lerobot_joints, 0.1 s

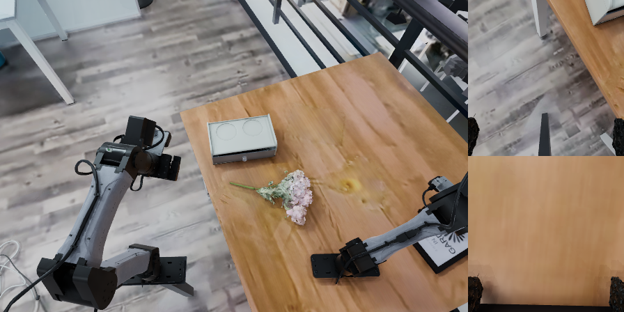R joints -71 122 84 -54 -20 -97, 180 -635 16, 30 15 -94, 43 -90 -1, 89. L joints -11 68 70 -68 1 0, 256 245 220, 39 -9 -91, -22 -98 1, 94. Camera -143 29 952, 51 0 -86, -2 -100 -2
{"right_j1.pos": -70.6, "right_j2.pos": 121.9, "right_j3.pos": 83.7, "right_j4.pos": -54.3, "right_j5.pos": -19.7, "right_j6.pos": -97.0, "right_grip.pos": 95, "left_j1.pos": -11.4, "left_j2.pos": 67.6, "left_j3.pos": 69.6, "left_j4.pos": -67.9, "left_j5.pos": 0.7, "left_j6.pos": 0.4, "left_grip.pos": 100}

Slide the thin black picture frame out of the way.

{"right_j1.pos": -75.4, "right_j2.pos": 125.0, "right_j3.pos": 88.5, "right_j4.pos": -58.4, "right_j5.pos": -19.6, "right_j6.pos": -103.1, "right_grip.pos": 96, "left_j1.pos": -11.4, "left_j2.pos": 67.6, "left_j3.pos": 69.6, "left_j4.pos": -67.9, "left_j5.pos": 0.7, "left_j6.pos": 0.4, "left_grip.pos": 100}
